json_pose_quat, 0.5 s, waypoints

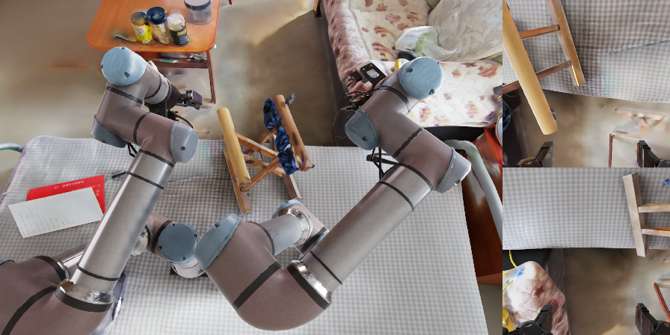R 375 -280 774, 48 2 -87, -2 100 2, 88. L 361 245 752, 42 -15 -89, -5 98 -19, 88. Camera -193 4 1435, 47 3 -88, 7 -100 0
{"right": {"position": [0.375, -0.280, 0.774], "rotation": [0.250, -0.008, 0.968, 0.010], "gripper": 0.088}, "left": {"position": [0.361, 0.245, 0.752], "rotation": [0.213, -0.045, 0.972, -0.085], "gripper": 0.088}}

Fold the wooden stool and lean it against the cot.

{"left": {"position": [0.298, 0.128, 0.702], "rotation": [0.047, -0.165, 0.946, -0.275]}}
